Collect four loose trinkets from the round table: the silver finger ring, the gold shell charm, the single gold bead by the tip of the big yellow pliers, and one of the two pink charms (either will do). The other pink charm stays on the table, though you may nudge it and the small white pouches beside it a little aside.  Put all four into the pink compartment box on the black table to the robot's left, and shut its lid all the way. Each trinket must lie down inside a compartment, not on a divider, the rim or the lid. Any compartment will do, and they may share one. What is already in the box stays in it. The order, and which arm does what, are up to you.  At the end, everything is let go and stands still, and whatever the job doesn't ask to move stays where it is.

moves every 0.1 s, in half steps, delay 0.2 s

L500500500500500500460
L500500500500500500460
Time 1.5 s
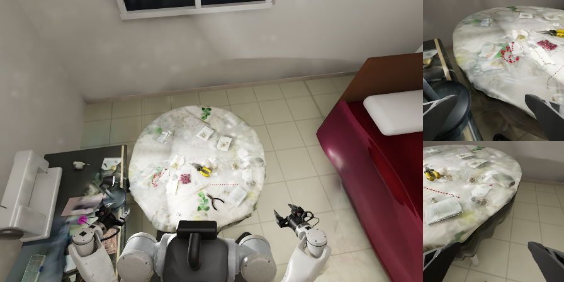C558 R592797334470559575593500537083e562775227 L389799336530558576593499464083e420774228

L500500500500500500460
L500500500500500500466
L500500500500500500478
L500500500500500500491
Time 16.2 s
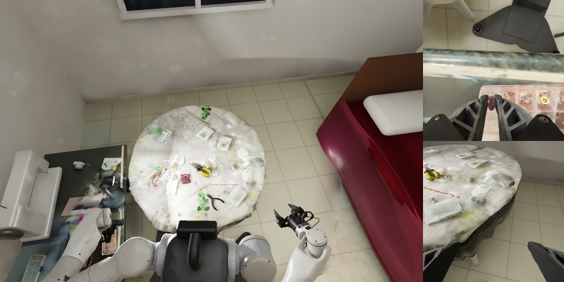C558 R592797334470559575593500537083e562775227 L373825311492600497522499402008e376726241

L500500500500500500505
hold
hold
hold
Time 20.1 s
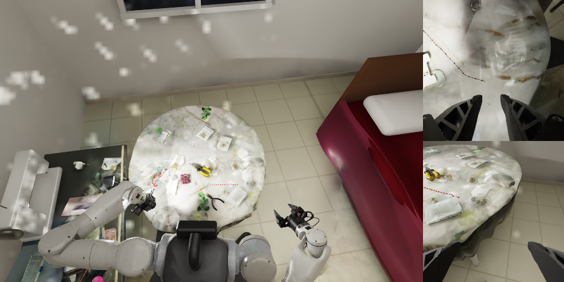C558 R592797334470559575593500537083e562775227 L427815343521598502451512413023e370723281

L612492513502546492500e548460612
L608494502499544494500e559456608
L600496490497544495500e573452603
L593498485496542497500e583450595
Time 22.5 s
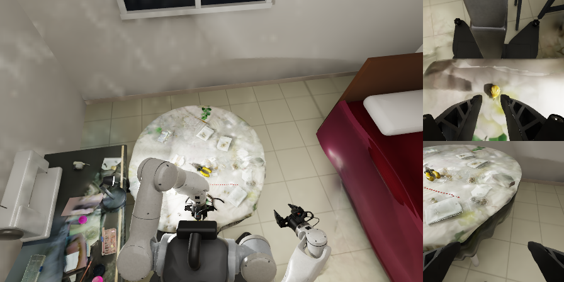C558 R592797334470559575593500537083e562775227 L488820326499595469400500503023e456687332

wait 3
L499510494
L499518487
L495520483
L495516487e487518512
L498516491e483520515
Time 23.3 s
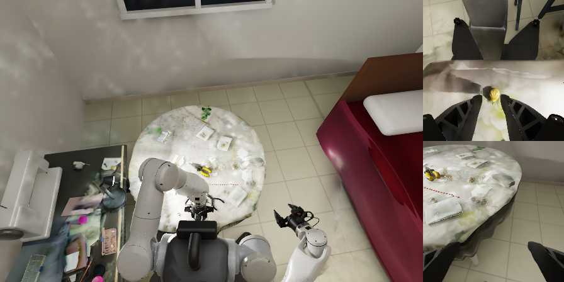C558 R592797334470559575593500537083e562775227 L488822324499595469400500503023e456688332

L501516496
L502512500
L501508504
L502504502
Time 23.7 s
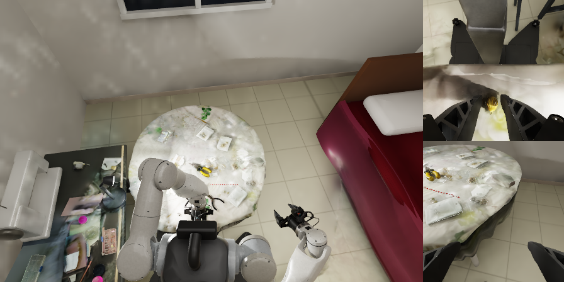C558 R592797334470559575593500537083e562775227 L487825322499595468400500503023e455691334

hold
L500502502500502500485
L500502502500502500485
L500502502500500500492
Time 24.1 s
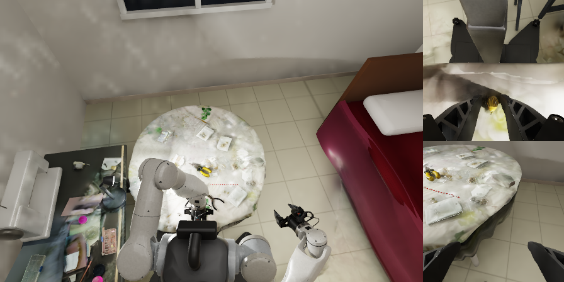C558 R592797334470559575593500537083e562775227 L487826323499595468400500503020e455692334

hold
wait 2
L500490500
L500480500
L500470500e481480494
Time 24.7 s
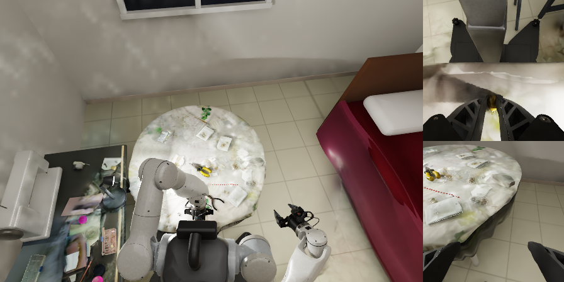C558 R592797334470559575593500537083e562775227 L487826323499595468400500504010e455692335

L502468498e479480494
L502468498
L503476496
L500490498
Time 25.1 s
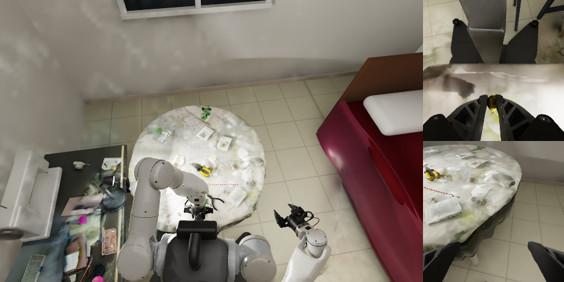C558 R592797334470559575593500537083e562775227 L487821323499595469400500504010e452689333

L501496496
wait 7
L497500504e498498500
L485500511502502500500e492498500
L470500525506504501500e482494500
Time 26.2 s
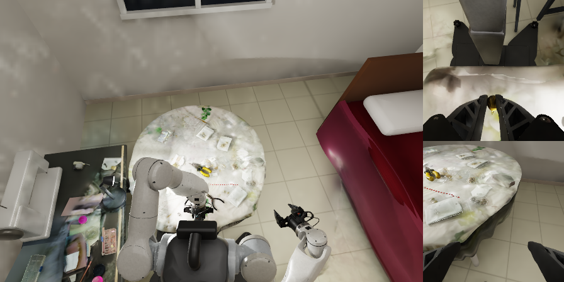C558 R592797334470559575593500537083e562775227 L487818323499595468400500504010e451687332

L454500533506506501500e471492500
L439500538506506501500e465492499
L426500544506506501500e458490497
L412498541506508501500e450490496
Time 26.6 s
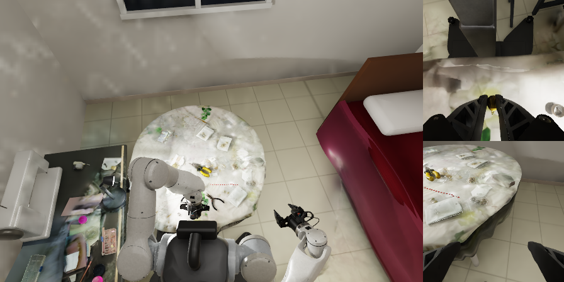C558 R592797334470559575593500537083e562775227 L480818328497596472400499508010e447686332

L398498538505510503500e442490494
L388498530503510507500e438492491
L381498520503510507500e435492489
L374498509501512506500e432494484
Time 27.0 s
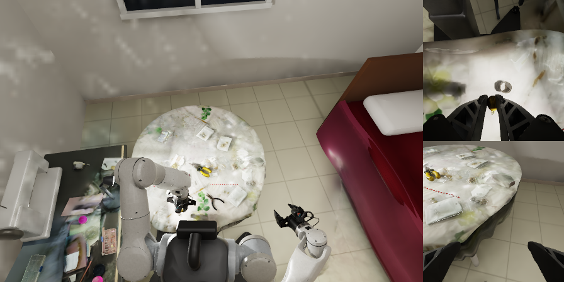C558 R592797334470559575593500537083e562775227 L461818336493597476401497515010e436684331

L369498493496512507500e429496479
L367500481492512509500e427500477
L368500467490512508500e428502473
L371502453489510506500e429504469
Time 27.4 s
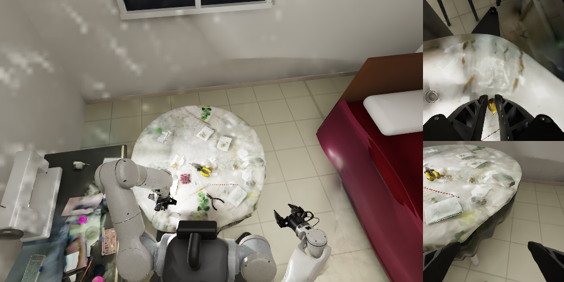C558 R592797334470559575593500537083e562775227 L435817337486596476403492524008e421683328

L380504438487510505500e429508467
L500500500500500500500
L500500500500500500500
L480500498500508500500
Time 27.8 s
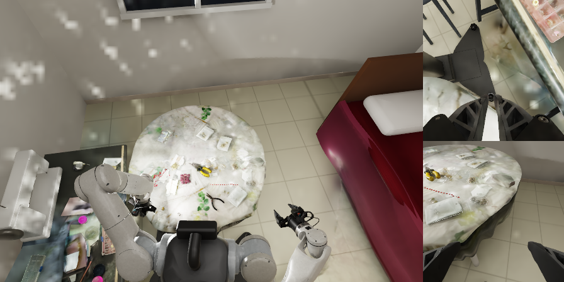C558 R592797334470559575593500537083e562775227 L412818329480593470406490531008e408684322

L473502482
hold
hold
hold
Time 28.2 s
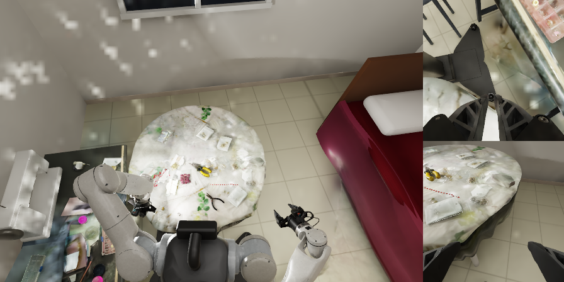C558 R592797334470559575593500537083e562775227 L411818329479593471406490533008e408684322

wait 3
L509502506500496500505
L520502510500492498505
L526502513503492496500
L524504513503492496500
L524504513503492496500
